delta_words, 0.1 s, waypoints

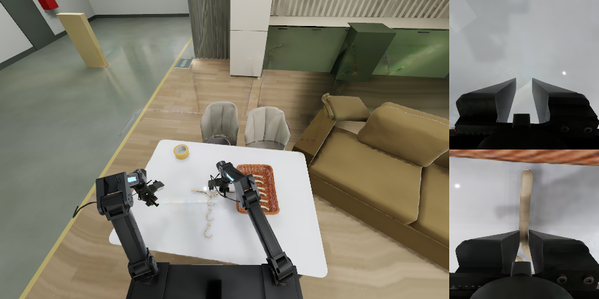R -23 1034 555, -13 99 -2, 2 -1 -100, 10. L -421 933 431, 0 100 -2, -78 1 63, 21. Camera 1052, -1 75 66, 100 1 0

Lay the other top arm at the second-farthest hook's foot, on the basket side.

R left 4 down 2 near 1 ccw 1 close 10 L right 0 tipleft 1 open 1
